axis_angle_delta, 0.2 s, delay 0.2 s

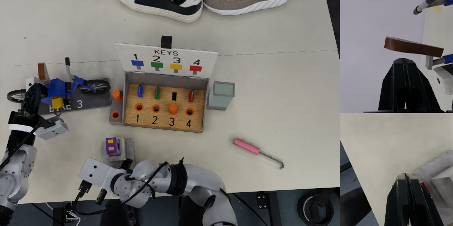R 193 125 45, 27 58 -77, 90 -43 0, 0. L 378 247 187, 99 -16 -1, -1 0 -100, 0. Camera 133 -46 835, 27 -1 -96, -3 -100 0

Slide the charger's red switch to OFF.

right position: 0.2 -0.1 -0.1; rotation: -0.65 -0.38 -0.65 0.7
left position: -1.2 0.3 0.9; rotation: 0.14 -0.92 0.37 1.3
